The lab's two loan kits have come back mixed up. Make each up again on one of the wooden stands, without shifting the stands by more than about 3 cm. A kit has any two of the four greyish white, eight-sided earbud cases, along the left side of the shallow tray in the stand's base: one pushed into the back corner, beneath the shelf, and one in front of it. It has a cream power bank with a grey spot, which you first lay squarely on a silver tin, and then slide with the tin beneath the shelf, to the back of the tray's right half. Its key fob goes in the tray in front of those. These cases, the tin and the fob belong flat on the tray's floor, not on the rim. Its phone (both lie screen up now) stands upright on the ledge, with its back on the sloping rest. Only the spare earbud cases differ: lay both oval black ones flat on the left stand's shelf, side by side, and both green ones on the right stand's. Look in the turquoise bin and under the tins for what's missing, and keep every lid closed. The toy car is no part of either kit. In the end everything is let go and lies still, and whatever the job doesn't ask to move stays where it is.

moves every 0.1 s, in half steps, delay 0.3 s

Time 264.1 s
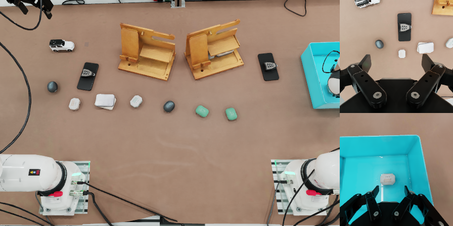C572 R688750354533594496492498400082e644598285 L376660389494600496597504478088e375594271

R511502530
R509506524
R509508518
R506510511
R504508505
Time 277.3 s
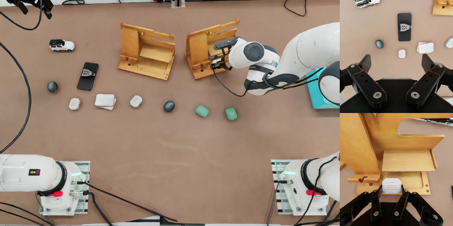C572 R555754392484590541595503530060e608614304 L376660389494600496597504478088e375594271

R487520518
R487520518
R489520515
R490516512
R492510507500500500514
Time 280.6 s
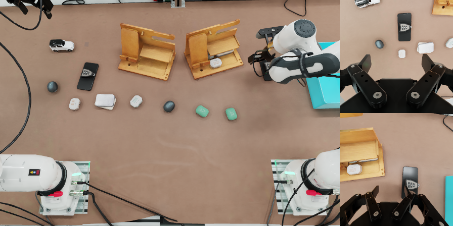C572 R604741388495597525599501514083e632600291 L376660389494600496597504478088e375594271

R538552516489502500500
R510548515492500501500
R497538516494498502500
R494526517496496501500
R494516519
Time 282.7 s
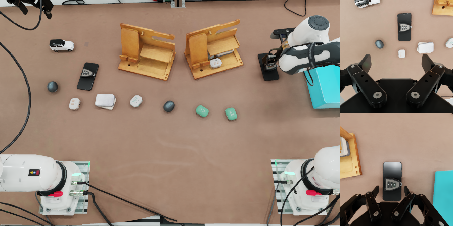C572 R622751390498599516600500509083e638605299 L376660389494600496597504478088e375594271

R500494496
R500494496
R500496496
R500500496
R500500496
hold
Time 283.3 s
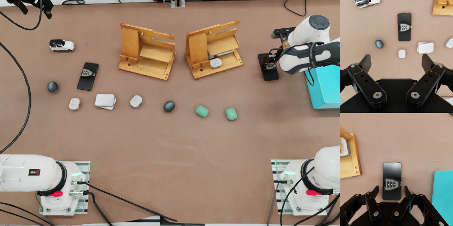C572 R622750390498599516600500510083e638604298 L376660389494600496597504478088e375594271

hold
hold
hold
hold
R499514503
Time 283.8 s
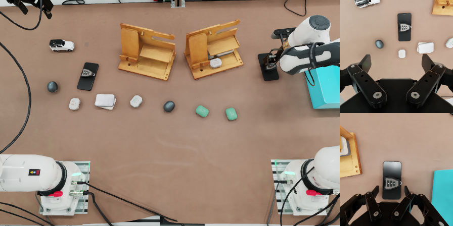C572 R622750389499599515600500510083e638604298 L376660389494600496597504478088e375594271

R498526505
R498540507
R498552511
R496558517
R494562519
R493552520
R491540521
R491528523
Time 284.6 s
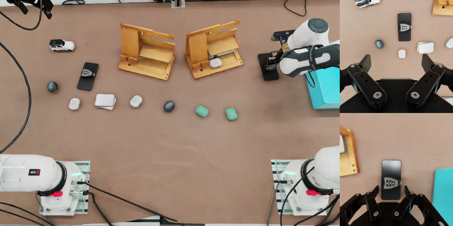C572 R623753388499599515600499510083e639605299 L376660389494600496597504478088e375594271

R492522524
R494520524
R496522523
R494522519
R496518512
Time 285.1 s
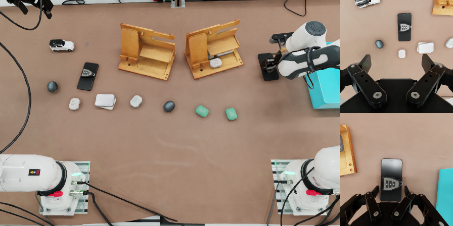C572 R623756388499599515600500510083e639607302 L376660389494600496597504478088e375594271

R497512508498500501460
R500504504500500500460
R501496502500500500460
R501492497500500500460
R502488493500500500460
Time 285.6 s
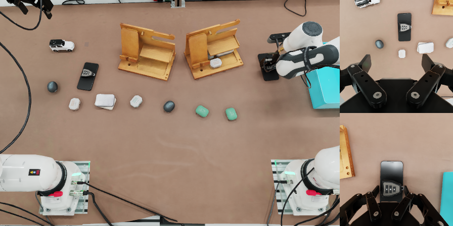C572 R622760391498599515600500509073e638609305 L376660389494600496597504478088e375594271

R502488493500500500460
R502488493500500500460
R502488493
R502488493
R502488493
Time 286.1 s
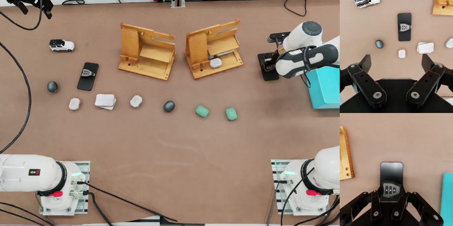C572 R622760392498599516600500509061e638610306 L376660389494600496597504478088e375594271

R502488493
R502488493
R503490490
R503492490
R502496489
R501498491
R500500494
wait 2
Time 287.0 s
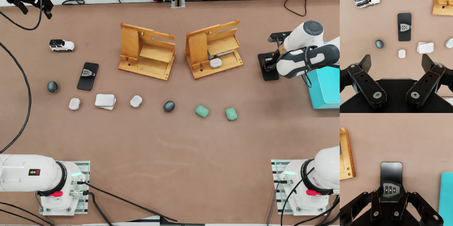C572 R622758391499599516600500509061e638609304 L376660389494600496597504478088e375594271

hold
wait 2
R498478501
R498456501
R475426503500498500490
R450404504500494500490
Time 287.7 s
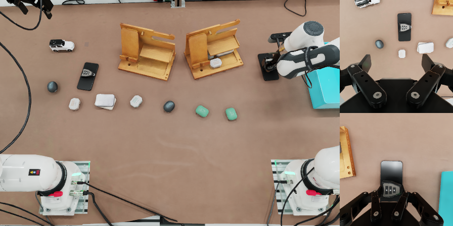C572 R622758390498599516600500509061e638608303 L376660389494600496597504478088e375594271

R405412508500486500490
R366430514500482500490
R341462520500478500490
R326488527500480500490
R326514532500482500490
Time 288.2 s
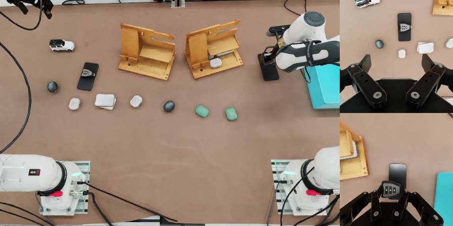C572 R614745391498599515599500513061e636604297 L376660389494600496597504478088e375594271

R331536541500482500490
R363564556500486500490
R391588569500490500490
R434594574
R463592572
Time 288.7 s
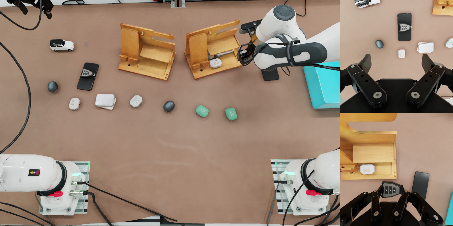C572 R583739391496599515596500527061e628604297 L376660389494600496597504478088e375594271

R484570560
R489546545
R491528533
R492518524
R493518522
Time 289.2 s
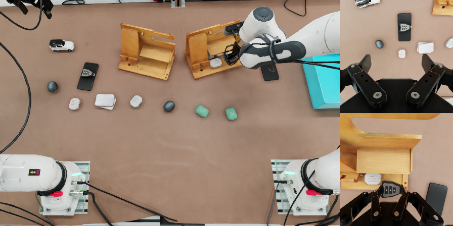C572 R572750398494599513595502530061e624613309 L376660389494600496597504478088e375594271

R494520519
R494520517
R494520513
R495514510
R498506507
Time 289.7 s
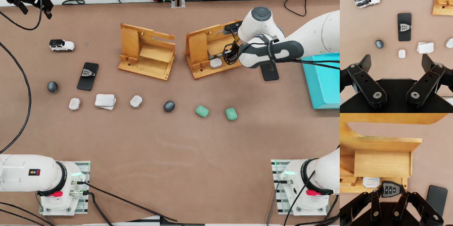C572 R572751400495599514595500530061e623615311 L376660389494600496597504478088e375594271

hold
R500496500
R501494497
R500494496
R502496495
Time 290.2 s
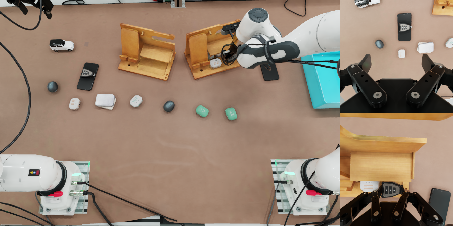C572 R571754402496599515595500530061e622618313 L376660389494600496597504478088e375594271

R502496495
R502496495
R502496495
R502496495
R502496495
R502496495
R502496495
R502496495
R502496495
R502496495
R501498497
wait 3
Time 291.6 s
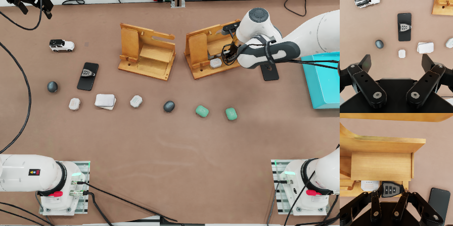C572 R571753402496599515595500530061e622617312 L376660389494600496597504478088e375594271

hold
R497512508503500503490
R494522513506500504490
R494530517506500504490
R494538519506500504490
R494536519
R496532517
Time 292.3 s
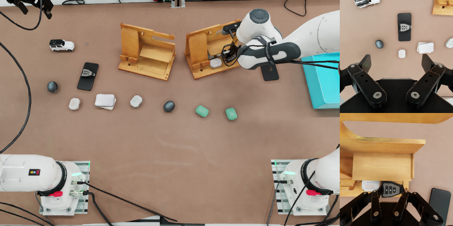C572 R570753402495598516595500530061e622617312 L376660389494600496597504478088e375594271

R497526514
R497520514
R495518515
R497518514
R494516513
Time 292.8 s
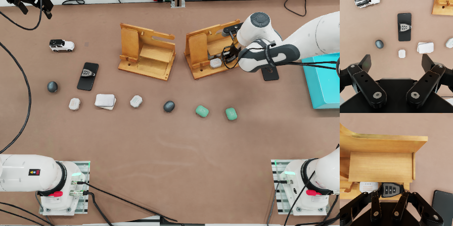C572 R570756403493598519595501530061e622618313 L376660389494600496597504478088e375594271

R494514513
R493508511500500500514
R494504507500500500507
R497500503500500500507
hold
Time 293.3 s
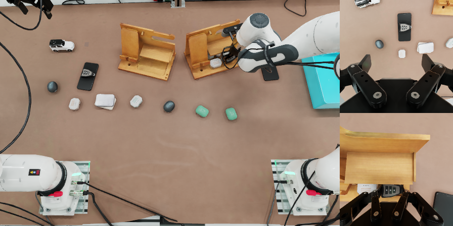C572 R570758404493598519595501530061e622620314 L376660389494600496597504478088e375594271

R503496497
R504498494
R504498494
R504498494
R504498494
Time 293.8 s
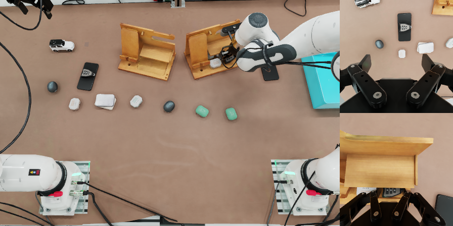C572 R569758405492598519595501530068e622620315 L376660389494600496597504478088e375594271

R504498494
R504498494
R502498495
R505482490
R506464487
R510440470
R515416456
R548408441486504497500
R579408432472510494500
R614430446453512490500
R630452465444512487500
R634480486436512490520
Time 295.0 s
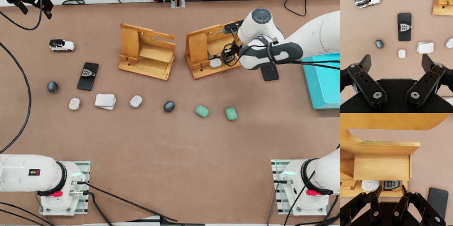C572 R573750401495599516596500528068e624615310 L376660389494600496597504478088e375594271

R620504501434514495520
R611530511432514500519
R604552520430516503506
R586572525436514505500
R572582526443514509500
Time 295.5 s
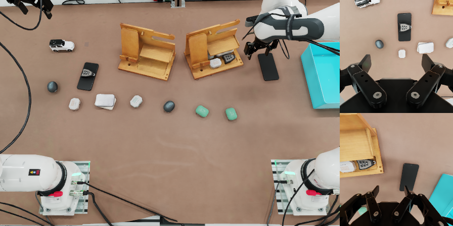C572 R602740392510597480598494517085e631614309 L376660389494600496597504478088e375594271

R536582527461508510500
R509574524475506514500
R486546520486502514500
R478520515492500514500
R475500514497498514500
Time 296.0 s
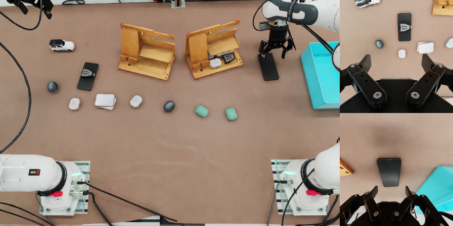C572 R623750393511584446599493509088e635635326 L376660389494600496597504478088e375594271

R474494510499498513500
R475496507499498513500
R475500503497498514500
R482502503498498511500
R488506502498498507500
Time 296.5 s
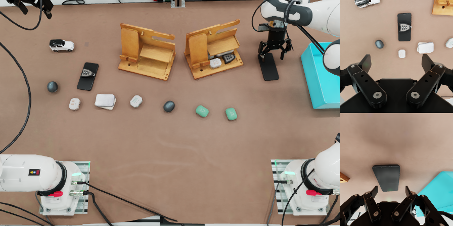C572 R624754394510582443599493508088e635643330 L376660389494600496597504478088e375594271

R494508502
R496508501
R498504501
hold
hold
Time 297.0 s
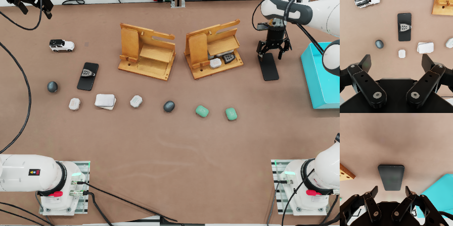C572 R621754395506582443600499509088e634643330 L376660389494600496597504478088e375594271

hold
hold
hold
hold
hold
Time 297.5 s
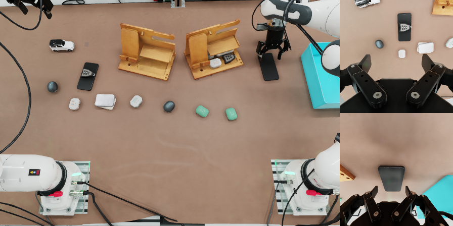C572 R621754395506582442600499509088e634644331 L376660389494600496597504478088e375594271

R502504495
R502508493
R503512490
R503516486
R503520484
R503522486
R504522488
R506522487
R507520489
R508520486
R508520486
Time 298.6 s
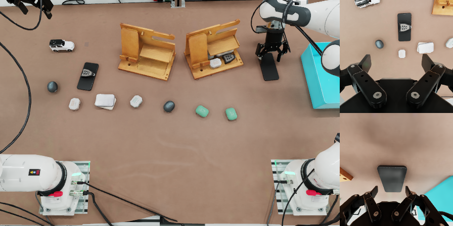C572 R621757393506581441600500510088e634644331 L376660389494600496597504478088e375594271

R510518486
R510516486
R510516486
R511514489
R510512492
